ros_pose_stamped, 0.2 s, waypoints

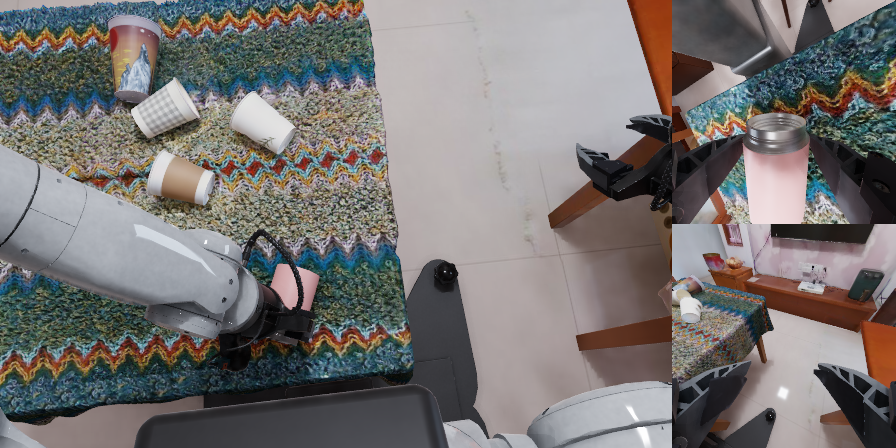R 358 -416 172, 75 29 -59, 37 -93 2, 79. L 178 47 29, -10 -26 -96, 36 89 -28, 66. Camera 94 -21 835, 27 -3 -96, -11 -99 0
right_pose: {position: {x: 0.3575, y: -0.4161, z: 0.1717}, orientation: {x: -0.875, y: -0.175, z: -0.445, w: 0.077}}
right_gripper: {position: 0.0788}
left_pose: {position: {x: 0.1780, y: 0.0471, z: 0.0293}, orientation: {x: -0.188, y: -0.972, z: 0.139, w: 0.022}}
left_gripper: {position: 0.0663}

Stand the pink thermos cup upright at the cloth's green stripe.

left_pose: {position: {x: 0.1791, y: 0.0501, z: 0.0390}, orientation: {x: -0.175, y: -0.975, z: 0.135, w: 0.025}}
left_gripper: {position: 0.0264}
